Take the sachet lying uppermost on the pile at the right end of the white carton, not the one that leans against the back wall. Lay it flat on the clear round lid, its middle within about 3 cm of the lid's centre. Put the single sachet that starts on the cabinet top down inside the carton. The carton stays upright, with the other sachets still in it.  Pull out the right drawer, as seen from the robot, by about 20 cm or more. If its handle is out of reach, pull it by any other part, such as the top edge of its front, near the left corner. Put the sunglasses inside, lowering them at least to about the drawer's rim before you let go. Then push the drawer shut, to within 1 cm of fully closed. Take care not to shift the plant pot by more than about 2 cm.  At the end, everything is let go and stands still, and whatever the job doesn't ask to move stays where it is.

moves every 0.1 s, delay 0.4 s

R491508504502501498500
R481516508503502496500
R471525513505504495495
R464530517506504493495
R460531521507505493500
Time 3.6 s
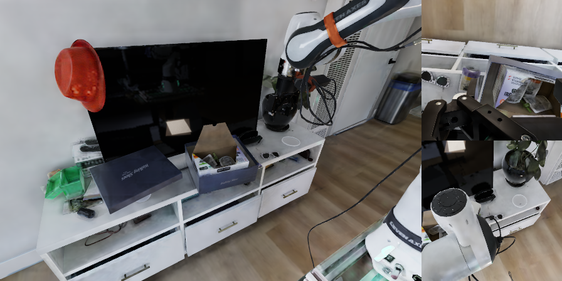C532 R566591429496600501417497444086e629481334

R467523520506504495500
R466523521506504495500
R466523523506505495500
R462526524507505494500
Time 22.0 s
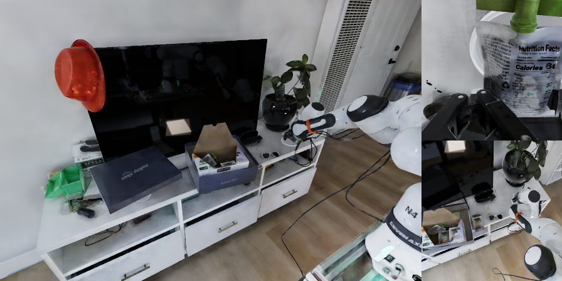C532 R632682547489587549417518448058e647582409

R499500498
R499500498
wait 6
R501498500501499500514
R500498500501499500512
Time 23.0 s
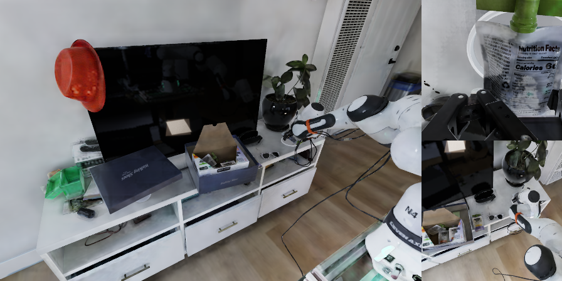C532 R631682546488587548417518448058e647582409

R500498501501499500512
R499498501501500500506
hold
hold
R500502499
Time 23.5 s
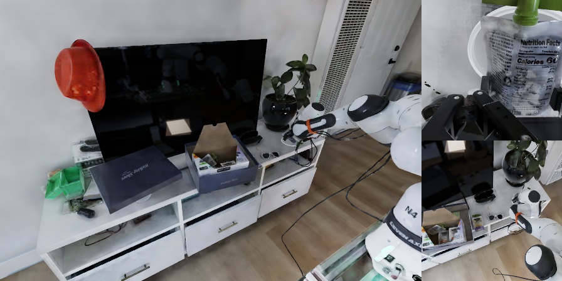C532 R632682546488587548417518448067e647581409

R501502500
R501502500
hold
hold
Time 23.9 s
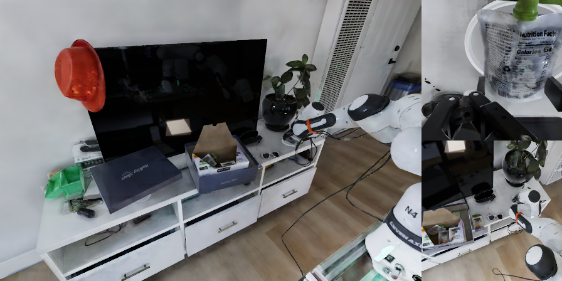C532 R631681546488587549417518447070e648581409

R502491495
R504480489
R504467478
R504456469
R493459460495500499500
R483467454491501500500
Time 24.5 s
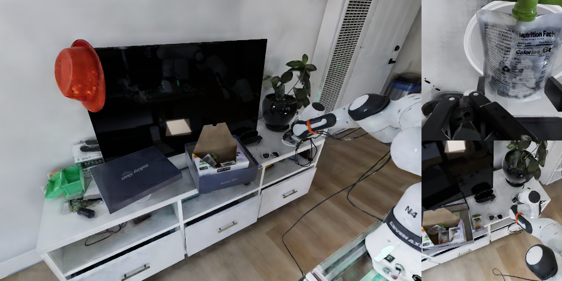C532 R631681546488586550417518448070e649579409

R476476454490502501500
R468483455490502501500
R465488457490503501500
R463491459490503501500
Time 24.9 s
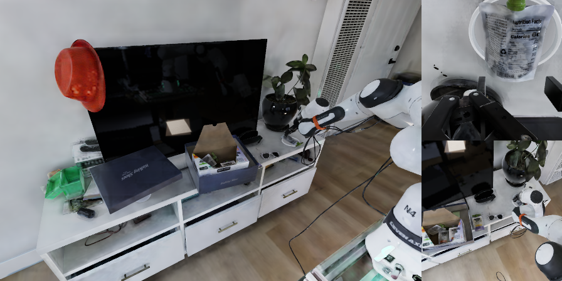C532 R631672543487585551416519449070e654567410

R461491462490503501500
R461491464490503500500
R461491465490504500500
R462491465490504500500
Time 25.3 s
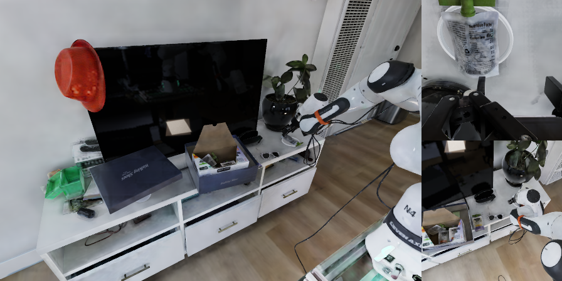C532 R623667532485588544415512449070e654552409

R462491465489504500500
R462490465489504500500
R462490466489504500500
R460490466489504500500
